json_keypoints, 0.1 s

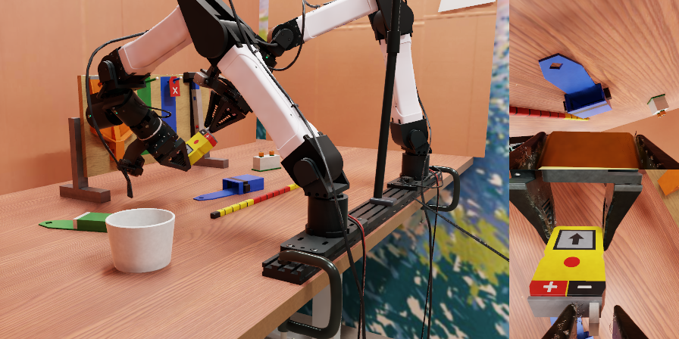R 366 62 162, 47 42 -78, 85 -45 27, 24. L 402 131 88, -15 -69 -71, 86 -45 26, 52. Camera -320 965 277, 53 -83 -19, -84 -54 0
{"right": {"points": [309.9, 11.8, 255.1, 347.5, 72.3, 155.9, 385.3, 52.5, 168.1]}, "left": {"points": [419.9, 213.4, 173.4, 432.9, 114.5, 97.6, 371.4, 146.7, 79.1]}}

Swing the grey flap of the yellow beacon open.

{"right": {"points": [310.2, 11.0, 253.7, 349.0, 70.1, 154.7, 383.4, 52.2, 165.6]}, "left": {"points": [419.7, 213.4, 173.5, 415.1, 123.8, 92.4, 389.2, 137.4, 84.5]}}
